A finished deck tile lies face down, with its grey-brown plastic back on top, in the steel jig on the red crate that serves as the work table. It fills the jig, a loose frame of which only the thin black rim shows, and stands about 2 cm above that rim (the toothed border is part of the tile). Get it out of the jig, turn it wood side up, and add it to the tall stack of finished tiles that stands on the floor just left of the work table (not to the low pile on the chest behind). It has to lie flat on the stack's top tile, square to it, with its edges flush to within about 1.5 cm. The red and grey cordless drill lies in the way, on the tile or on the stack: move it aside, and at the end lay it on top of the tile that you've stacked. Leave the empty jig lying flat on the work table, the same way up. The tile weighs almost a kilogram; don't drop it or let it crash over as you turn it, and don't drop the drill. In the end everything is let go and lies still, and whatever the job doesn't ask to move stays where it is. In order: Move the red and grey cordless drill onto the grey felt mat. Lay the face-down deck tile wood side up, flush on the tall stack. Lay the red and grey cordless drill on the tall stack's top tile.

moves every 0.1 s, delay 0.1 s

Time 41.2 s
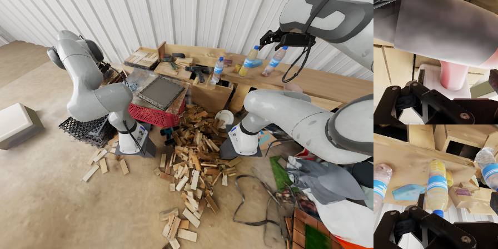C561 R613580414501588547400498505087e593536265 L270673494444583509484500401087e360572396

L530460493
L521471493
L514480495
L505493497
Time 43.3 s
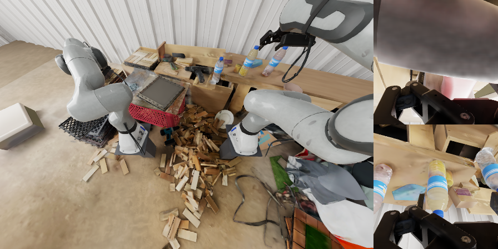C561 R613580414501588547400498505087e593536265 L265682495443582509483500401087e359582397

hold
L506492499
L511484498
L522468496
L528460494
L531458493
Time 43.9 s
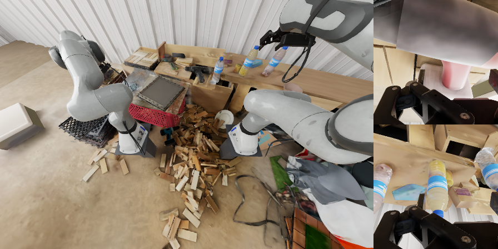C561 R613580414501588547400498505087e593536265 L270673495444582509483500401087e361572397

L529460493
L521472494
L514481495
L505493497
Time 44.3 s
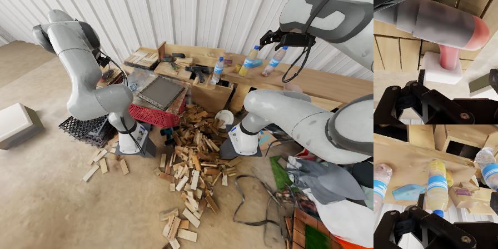C561 R613580414501588547400498505087e593536265 L281658493444582509483500401087e368555394

hold
hold
hold
hold
L492512501
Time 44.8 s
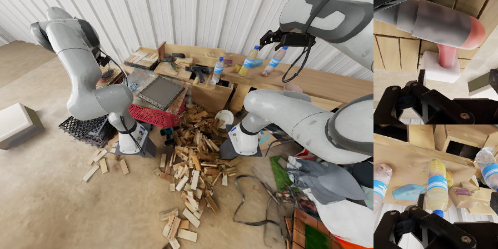C561 R613580414501588547400498505087e593536265 L282657492444582509483499401087e369554394

L484523503
L474537505
L470540506
L472537506
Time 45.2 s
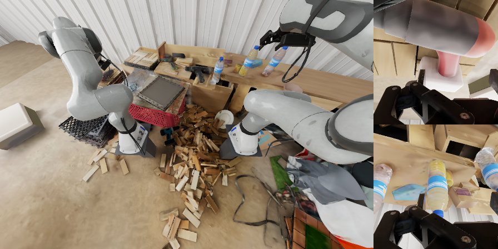C561 R613580414501588547400498505087e593536265 L275668493443582509484499401087e365563396

L475533507
L482524506
L485519504
L492508502
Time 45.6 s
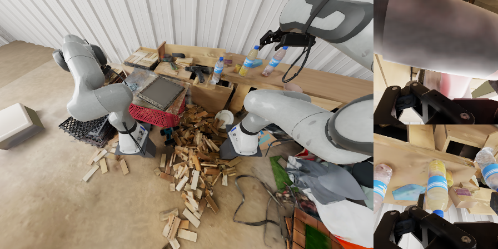C561 R613580414501588547400498505087e593536265 L266681494443582509483500401087e360580398

L497502502
L501498501
hold
hold
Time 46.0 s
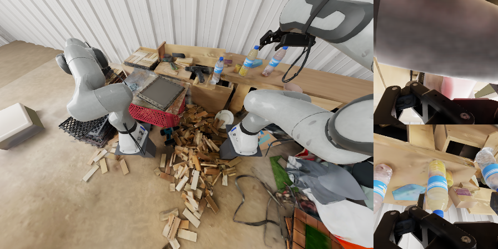C561 R613580414501588547400498505087e593536265 L264682495443582509483500401087e359583398

hold
hold
hold
hold
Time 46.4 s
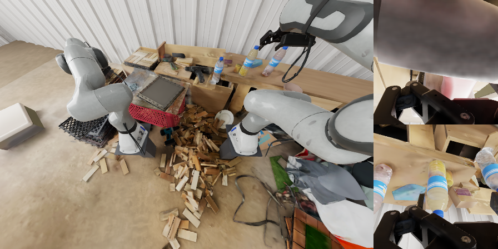C561 R613580414501588547400498505087e593536265 L265682495443582509483500401087e359582398

hold
L505492499
L511484498
L521469497
L528461495
L531458494
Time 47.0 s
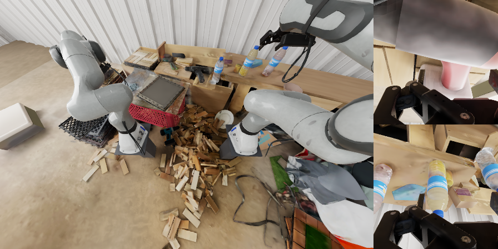C561 R613580414501588547400498505087e593536265 L270673495444582509483500401087e362572397

L529459493
L520471494
L513481495
L505493498
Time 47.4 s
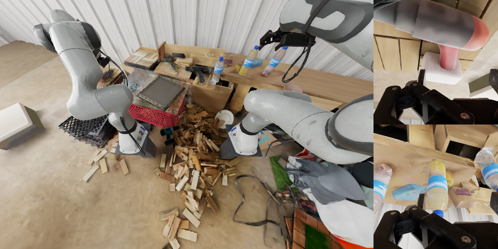C561 R613580414501588547400498505087e593536265 L281658493444582509483500401087e369555395

hold
hold
hold
hold
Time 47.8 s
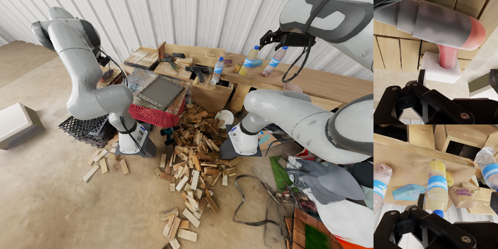C561 R613580414501588547400498505087e593536265 L282657492444582509483500401087e370553394

hold
hold
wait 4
L492511501
L485522502
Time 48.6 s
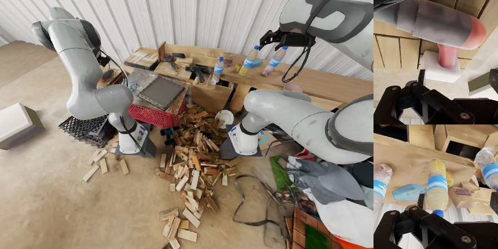C561 R613580414501588547400498505087e593536265 L281657492443582509484499401087e370555395

L476537504
L472541506
L473536506
L476532506
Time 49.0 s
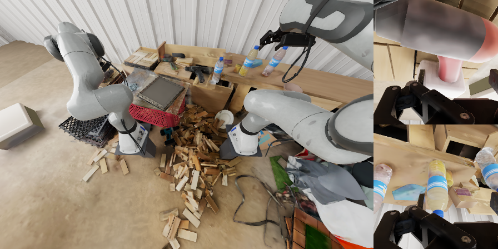C561 R613580414501588547400498505087e593536265 L272672493443582509484499401087e364568398

L482523505
L485519504
L493509502
L498502501
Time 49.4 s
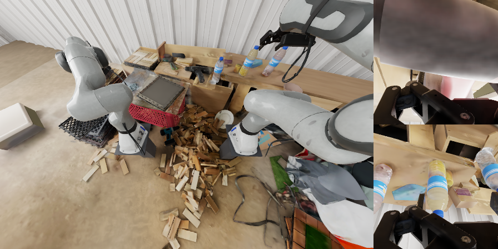C561 R613580414501588547400498505087e593536265 L265682495443582509483500401087e360582398

L501498500
L501498499
hold
hold
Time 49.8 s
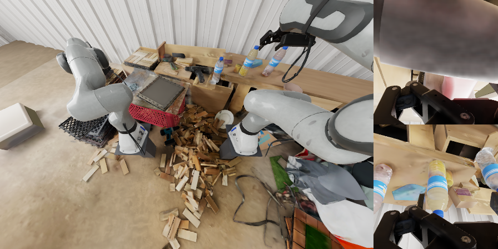C561 R613580414501588547400498505087e593536265 L265682495443582509483500401087e360583398

hold
hold
hold
hold
L500501500500500500460
